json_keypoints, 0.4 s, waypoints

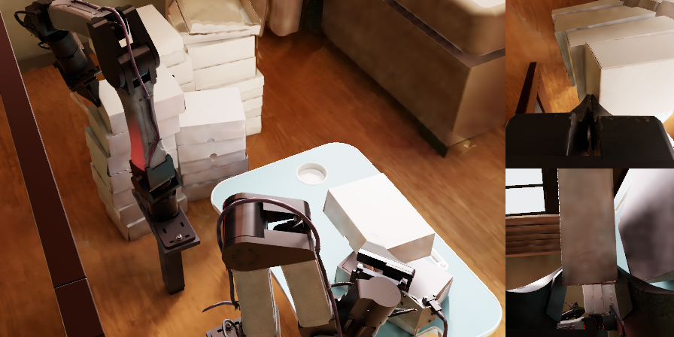R 279 -160 388, 80 59 -12, -11 -6 -99, 60. L -48 484 416, 24 14 -96, 97 1 25, 0. Camera -263 -744 1341, 32 64 -69, 89 -45 0
{"right": {"points": [183.8, -231.3, 402.2, 283.7, -158.1, 427.4, 275.2, -162.5, 348.3]}, "left": {"points": [-77.7, 467.9, 530.7, -38.7, 484.4, 418.0, -58.0, 484.3, 413.1]}}

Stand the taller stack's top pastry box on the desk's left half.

{"right": {"points": [165.7, -269.2, 392.1, 269.3, -201.8, 415.7, 261.0, -205.4, 340.4]}, "left": {"points": [-61.8, 463.4, 536.9, -24.2, 480.9, 423.8, -43.6, 480.6, 419.1]}}
